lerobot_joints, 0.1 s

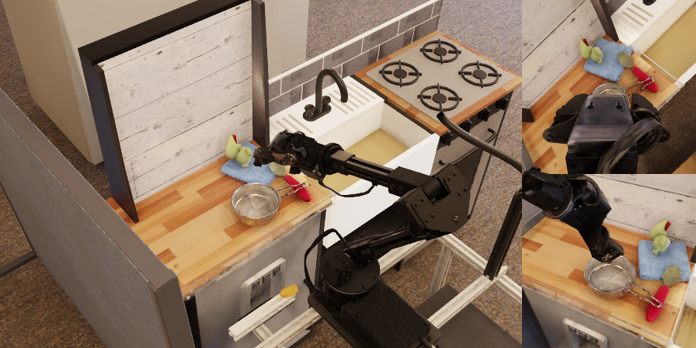R joints 4 -35 55 -26 35 67, 225 -24 293, 60 -21 -77, -62 -73 -28, 52. Camera -443 537 1134, 56 -44 -71, -62 -79 0
{"j1.pos": 3.9, "j2.pos": -34.5, "j3.pos": 55.5, "j4.pos": -25.9, "j5.pos": 34.6, "j6.pos": 67.0, "grip.pos": 100}

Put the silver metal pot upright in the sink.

{"j1.pos": 2.9, "j2.pos": -32.8, "j3.pos": 54.9, "j4.pos": -25.3, "j5.pos": 35.3, "j6.pos": 68.7, "grip.pos": 100}
